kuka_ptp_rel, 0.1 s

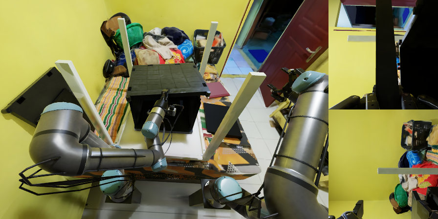R joints -122 -76 -84 -200 220 -269, 410 -474 627, 95 31 1, 1 0 -100, 88. L joints 19 -98 136 -213 -35 -96, 472 33 438, 96 -26 -6, -6 -1 -100, 32. Camera -117 41 974, 64 1 -77, 5 -100 2

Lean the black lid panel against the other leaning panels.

R: GRIP(87.4)
L: PTP_REL {A1 2.63, A2 -1.89, A3 -2.82, A4 4.76, A5 -2.93, A6 -0.85}
L: GRIP(0.0)
